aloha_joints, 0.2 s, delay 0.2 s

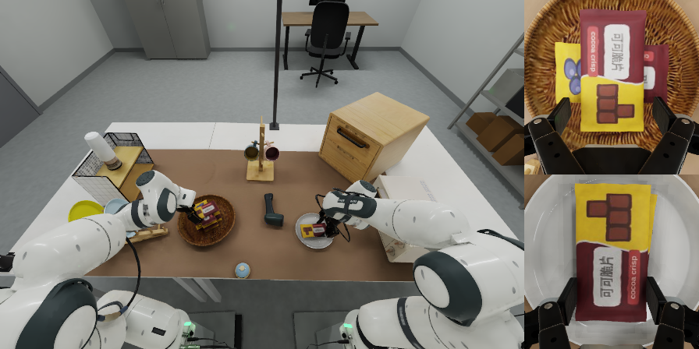R joints 5 -8 5 -154 34 142 -112, 388 -257 10, -4 33 -94, 99 13 0, 66. L joints -17 -24 12 -156 -16 142 65, 418 329 103, 16 -24 -96, -84 -55 0, 87. Camera -81 17 964, 65 1 -76, 1 -100 -1
[-0.303, -0.416, 0.209, -2.723, -0.287, 2.475, 1.134, 0.99, 0.087, -0.136, 0.090, -2.680, 0.586, 2.483, -1.961, 0.75]

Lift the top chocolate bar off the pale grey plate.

[-0.283, -0.450, 0.185, -2.705, -0.255, 2.424, 1.083, 1.00, 0.079, -0.183, 0.087, -2.669, 0.560, 2.428, -1.930, 0.30]
